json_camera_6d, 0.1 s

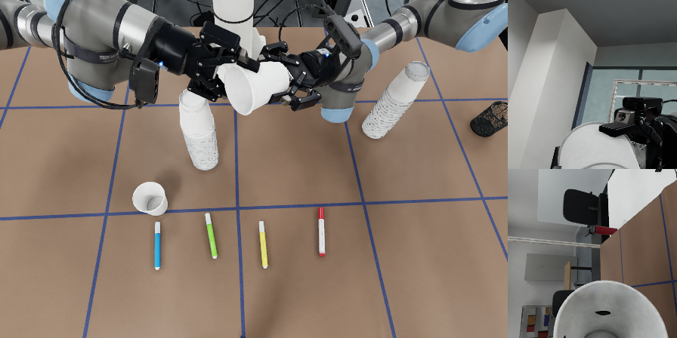R -8 -152 490, 91 35 22, -35 37 86, 80. L 13 -156 496, -79 36 -49, -49 -85 18, 71. Camera 825, 5 -41 -91
{"right": {"position": [-0.008, -0.152, 0.490], "rotation": [-0.218, 0.861, -0.460, -0.351, 0.371, 0.860], "gripper": 0.080}, "left": {"position": [0.013, -0.156, 0.496], "rotation": [0.353, -0.383, -0.853, -0.494, -0.851, 0.178], "gripper": 0.071}}

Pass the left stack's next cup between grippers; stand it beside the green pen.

{"right": {"position": [-0.006, -0.150, 0.489], "rotation": [-0.217, 0.861, -0.461, -0.350, 0.372, 0.860], "gripper": 0.080}, "left": {"position": [0.013, -0.155, 0.497], "rotation": [0.353, -0.384, -0.853, -0.494, -0.851, 0.178], "gripper": 0.072}}
